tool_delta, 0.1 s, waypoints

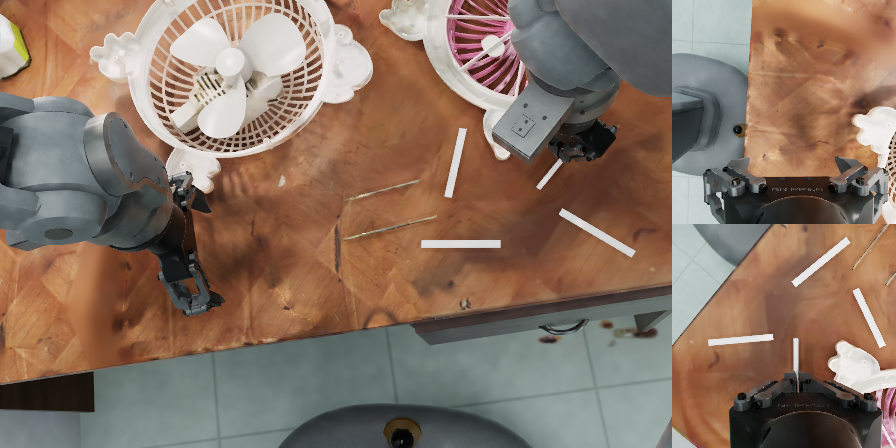R 62 822 287, 0 100 0, -75 0 66, 3. L -312 747 176, 0 100 0, -20 0 98, 101. Camera 868, -22 94 26, 97 23 0

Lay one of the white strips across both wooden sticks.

R526507500500500493497 L500499501500501500501
